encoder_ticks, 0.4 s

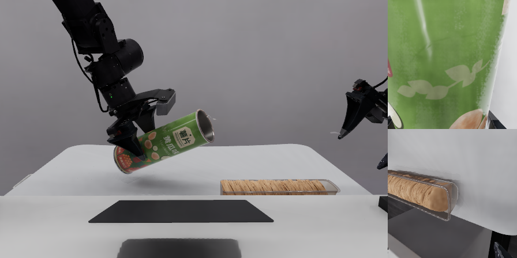R joints -29 90 42 -59 -33 -36, 187 -305 110, 1 59 -81, 1 -81 -59, 87. L joints -28 104 56 -21 17 75, 302 79 81, 11 -41 -91, -95 23 -22, 69. Camera -319 -10 267, 97 -1 -23, -1 -100 0
1720,3068,2524,1382,1675,1640,87,1728,3233,2686,1809,2237,2902,69

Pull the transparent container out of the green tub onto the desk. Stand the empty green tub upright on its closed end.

1706,3048,2555,1319,1672,1626,88,1804,3198,2569,1929,2464,2894,58
